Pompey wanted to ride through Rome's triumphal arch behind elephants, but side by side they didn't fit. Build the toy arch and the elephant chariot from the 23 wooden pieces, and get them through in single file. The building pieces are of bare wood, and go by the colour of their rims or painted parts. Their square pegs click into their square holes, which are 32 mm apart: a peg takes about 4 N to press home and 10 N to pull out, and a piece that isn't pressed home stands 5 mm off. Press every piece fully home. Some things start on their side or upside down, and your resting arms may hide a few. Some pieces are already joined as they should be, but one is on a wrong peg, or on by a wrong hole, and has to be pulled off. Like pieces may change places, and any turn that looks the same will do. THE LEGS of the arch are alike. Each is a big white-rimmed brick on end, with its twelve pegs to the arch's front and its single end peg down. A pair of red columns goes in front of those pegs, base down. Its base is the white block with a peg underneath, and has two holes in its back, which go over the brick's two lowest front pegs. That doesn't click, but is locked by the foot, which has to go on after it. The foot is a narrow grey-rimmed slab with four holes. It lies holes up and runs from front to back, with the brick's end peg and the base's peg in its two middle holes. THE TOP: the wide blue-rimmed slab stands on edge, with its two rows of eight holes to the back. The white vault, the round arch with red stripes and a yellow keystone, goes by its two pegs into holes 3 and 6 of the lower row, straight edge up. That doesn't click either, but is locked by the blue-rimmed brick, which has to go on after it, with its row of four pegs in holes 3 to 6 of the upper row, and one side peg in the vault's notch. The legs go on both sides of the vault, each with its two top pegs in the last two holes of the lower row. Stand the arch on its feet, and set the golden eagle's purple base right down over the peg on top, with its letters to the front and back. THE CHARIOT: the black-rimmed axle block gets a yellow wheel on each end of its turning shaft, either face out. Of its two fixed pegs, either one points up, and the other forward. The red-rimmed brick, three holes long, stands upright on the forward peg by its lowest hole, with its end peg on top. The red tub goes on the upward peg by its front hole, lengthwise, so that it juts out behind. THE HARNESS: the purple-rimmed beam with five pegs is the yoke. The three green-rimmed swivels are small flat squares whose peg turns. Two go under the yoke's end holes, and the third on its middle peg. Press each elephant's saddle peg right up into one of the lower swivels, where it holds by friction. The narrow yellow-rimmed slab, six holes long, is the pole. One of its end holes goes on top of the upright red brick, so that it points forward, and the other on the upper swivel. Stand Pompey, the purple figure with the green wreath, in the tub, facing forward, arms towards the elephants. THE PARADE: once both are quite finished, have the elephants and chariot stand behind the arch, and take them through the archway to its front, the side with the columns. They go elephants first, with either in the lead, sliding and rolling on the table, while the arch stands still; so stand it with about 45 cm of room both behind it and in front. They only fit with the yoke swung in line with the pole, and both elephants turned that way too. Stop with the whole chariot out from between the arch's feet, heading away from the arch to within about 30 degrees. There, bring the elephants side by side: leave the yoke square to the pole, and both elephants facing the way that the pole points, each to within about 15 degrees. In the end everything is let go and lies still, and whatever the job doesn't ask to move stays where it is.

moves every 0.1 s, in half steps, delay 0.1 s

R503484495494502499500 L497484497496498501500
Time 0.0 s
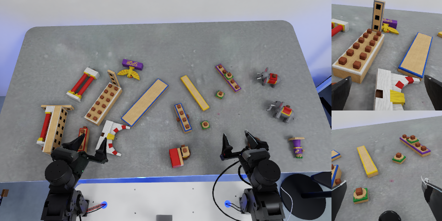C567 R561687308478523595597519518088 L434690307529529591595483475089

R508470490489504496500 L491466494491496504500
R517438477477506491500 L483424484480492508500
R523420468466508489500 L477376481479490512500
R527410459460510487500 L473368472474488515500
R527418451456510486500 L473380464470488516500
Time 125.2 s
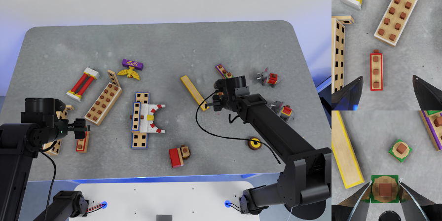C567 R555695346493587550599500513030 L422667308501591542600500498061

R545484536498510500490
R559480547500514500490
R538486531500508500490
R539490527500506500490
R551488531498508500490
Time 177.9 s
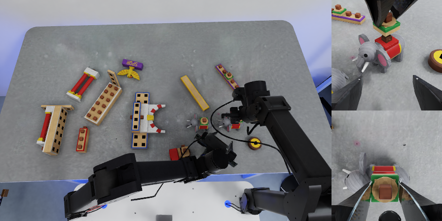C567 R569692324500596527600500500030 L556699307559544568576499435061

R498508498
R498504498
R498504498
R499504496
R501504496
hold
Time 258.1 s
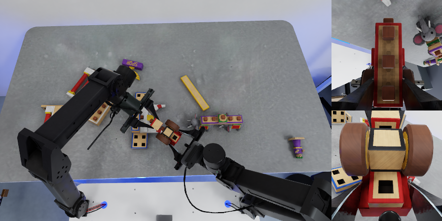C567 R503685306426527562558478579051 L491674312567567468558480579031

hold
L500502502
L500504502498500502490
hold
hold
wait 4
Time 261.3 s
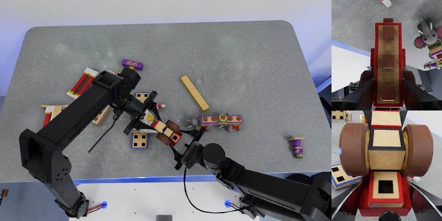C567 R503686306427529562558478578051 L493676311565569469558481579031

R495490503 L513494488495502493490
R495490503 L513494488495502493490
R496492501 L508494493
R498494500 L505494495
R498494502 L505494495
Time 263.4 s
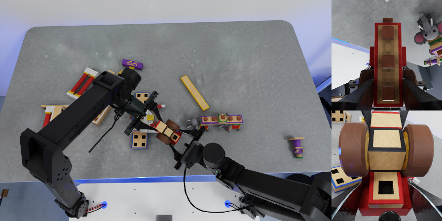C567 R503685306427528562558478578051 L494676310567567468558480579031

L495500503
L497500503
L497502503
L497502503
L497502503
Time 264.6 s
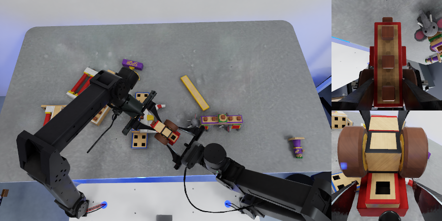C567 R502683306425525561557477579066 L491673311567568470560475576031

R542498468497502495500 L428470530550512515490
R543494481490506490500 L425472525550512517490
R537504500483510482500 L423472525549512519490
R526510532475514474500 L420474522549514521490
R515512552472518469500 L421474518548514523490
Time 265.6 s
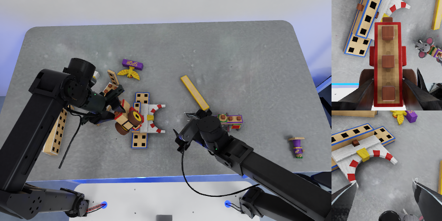C567 R511681319447559561564482574066 L462659315549587506579452538031

R530522553465518474500 L411506504540514535490
R534524552464518476500 L412510502537514539490
R537528549464518476500 L411510504538514541490
R540530543464518478500 L410514501536514542490
R543528540462518478500 L408516501534514542490
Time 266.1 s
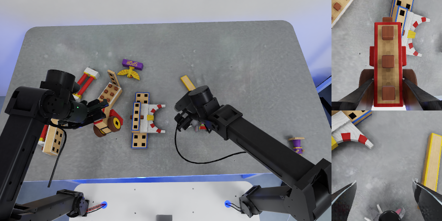C567 R517685333468581549571487569066 L445661312533592522592463517031

R550530535461518479500 L410518499531514546490
R551532529461518479500 L411518495531514547490
R554534524461518481500 L409518493528514549490
R555534522459518481500 L408516491526512549490
R540524506472512488500 L434508500519506537490
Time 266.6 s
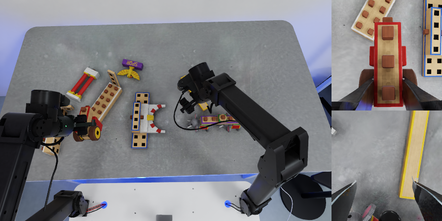C567 R527690344486595529579493561066 L429667308512593535599487500031

R539524500472510488500 L461496508511502523490
R538522502471512490500 L477492513509498514490
R540526504473512490500 L479492512508496512490
R534528495477510491500 L479490512510496512490
R522524492483506494500 L477490511510496512490
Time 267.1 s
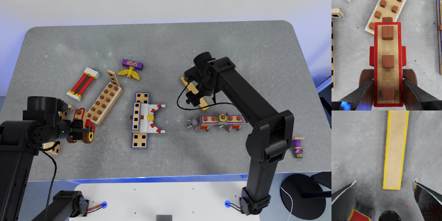C567 R535695348495599512584498554066 L425669307506592538600495496031

R518524492485504495500 L482492508509496508490
R516522493487504495500 L491498504503498505490
R514518493489504496500 L496500501
R512516492489504496500
R514516493489504496500
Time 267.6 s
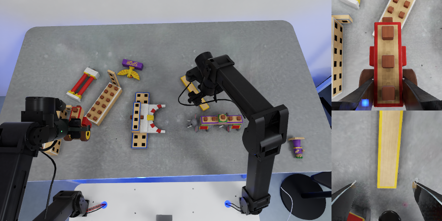C567 R538699348498600505586499552066 L422667308502591541600500497031

R514518493489504496500
R512514492491504496500
R510510492492502498500
R506506491494502499500
R506504491494500499500
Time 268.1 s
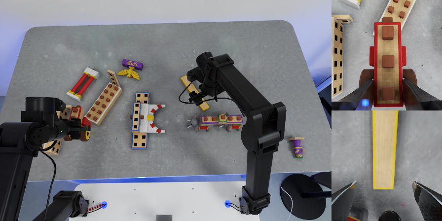C567 R540701349499600502587500550066 L422668308501591541600500497031

R504504491494500499500
R504504491495500497500
R502504492
R501502496
hold
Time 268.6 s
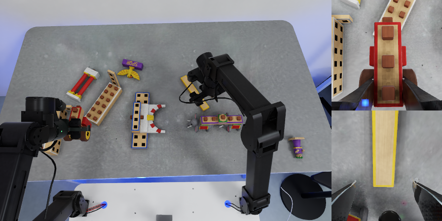C567 R540702348499600500587500550066 L422668308501591541600500497031

hold
R500510498500500500488
R500518500500500500488
R500530500500500500493
R500532500
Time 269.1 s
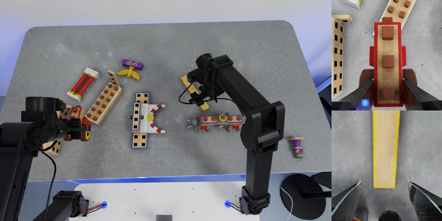C567 R540704348499600500587500550055 L422668308501591541600500497031

R500532500
R500522502
R500518500
R502518500
R502520500
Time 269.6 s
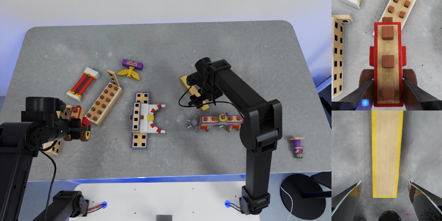C567 R540709348499600500587500550054 L422668308501591541600500497031

R500520500
R502520498
R502516498
R502510500
R502506500
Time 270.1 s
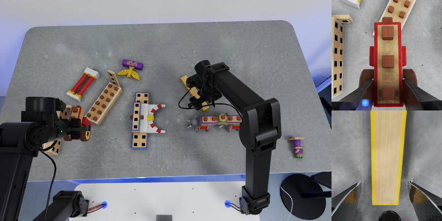C567 R540712348499600500587500550054 L422668308501591541600500497031

R502504498
hold
hold
hold
hold
hold
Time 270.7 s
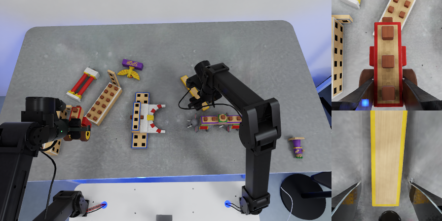C567 R540713347499600500587500550054 L422668308501591541600500497031

hold
hold
R500500500500500500460 L508500502498506498490
R500500500500500500460 L516500503497510495490
R500500500500500500460 L533502507494524491490
R500500500500500500471 L547498508492534488490
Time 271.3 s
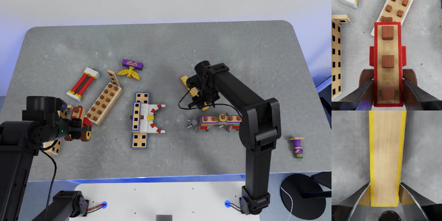C567 R540713347500600500587500550031 L423668309504592540600499493031

R500492500500500500471 L557498510493540484490
R500484500500500500470 L558500508493540484490
R493456496499496506490 L557502510494540482490
R483430494497492512490 L559504511494540480490
R482442496499494512490 L541500507497528485490
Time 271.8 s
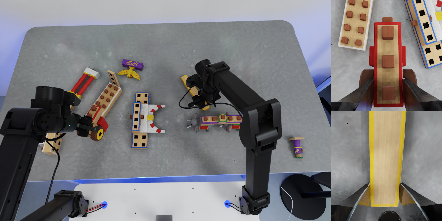C567 R540709347499600499586502550031 L435670311524592530593487466031

R470460489498488518490 L543500507497528485490
R459470483497480526490 L551502511497534483490
R447462480497474534490 L563506511497540477490
R445456482500472539490 L565506512499540475490
R445456480502472539490 L565504514502540474490
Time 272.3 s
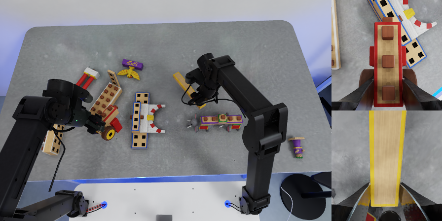C567 R533700344482598496578517560031 L445672314540590519580476445031

R445456480502474537490 L563504511500540471490
R449456479502474537490 L563502509500540469490
R450456477502474537490 L566502508502538470490
R450452475504472538490 L566502508503538468490
R452450475506474538490 L563502509503536466490
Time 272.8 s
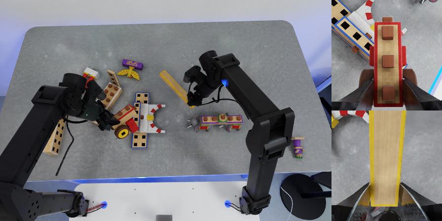C567 R522691340457590492559534574031 L457675317559581505556464425031

R452448473508474541490 L564502507504536464490
R452446475508474541490 L564500507504534462490
R454444476510474541490 L564500507504534460490
R456442474510476541490 L561502509502532460490
R458442475510478539490 L557504510504528460490
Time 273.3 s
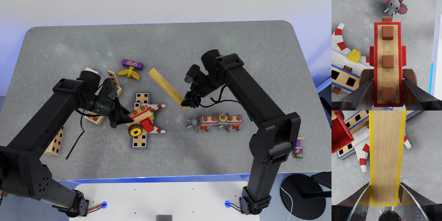C567 R513681335437576487534543584031 L470679320575565490526457413031

R464448478511480535490 L551504509504522462490
R469456481510484529490 L541500507503518468490
R471466484507488524490 L536498506500514471490
R472476488506490520490 L528496504499510475490
R476482489504492517490 L524496503498508479490
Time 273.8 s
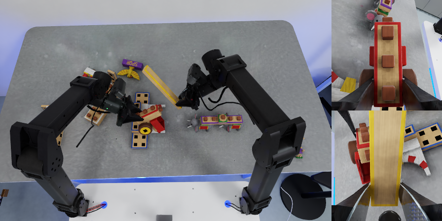C567 R507673332424564484516542589031 L478683323584551481505458409031

R478482489503494515490 L522494503498508481490
R480482490503494513490 L520494502496506481490
R479482491503494513490 L520494500496506481490
R480482490503494513490 L520494502496506481490
R484484490501494513490 L516492499496504483490
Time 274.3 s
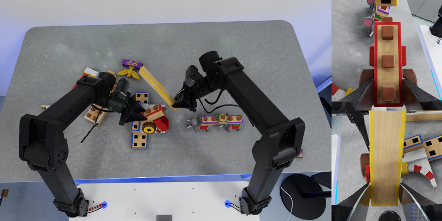C567 R504671330421559483511540591031 L482686324587545478497460408031

R487486493500496510490 L511490498495502487490
R491488496500498508490 L507486495494502491490
R493490496501498506490 L507488495494500491490
R493488496499498506490 L507488495491500492490
R495488495499498506490 L505488495491500492490
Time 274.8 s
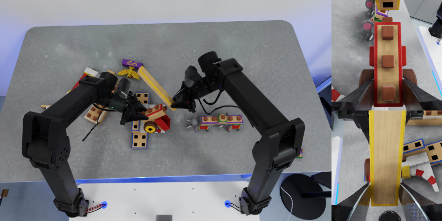C567 R503671330420557482508540591031 L483686325588542477495462408031

R495490497 L503492495493500494490
R496492499 L503496497
R498496500
hold
hold
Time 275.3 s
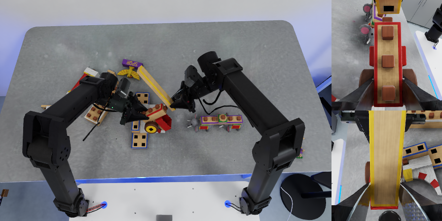C567 R502670329419556481507541591031 L483684324589539476493459409031

hold
R496502499
R492506500501500504490
R488510499
R490512500501500504490
R494508501
R498504500
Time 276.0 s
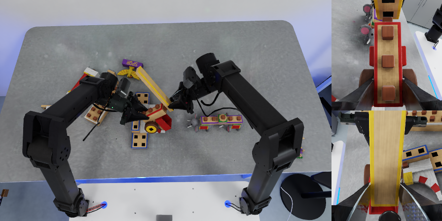C567 R500671329418554482506540592031 L483684324589539476493459409031

hold
hold
hold
hold
hold
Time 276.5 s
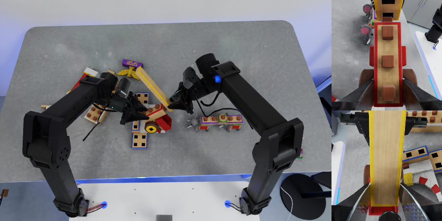C567 R500671329417553482505539592031 L483684324589539476493459409031

hold
hold
R500502500
R500504500
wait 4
R498502500
R496504499
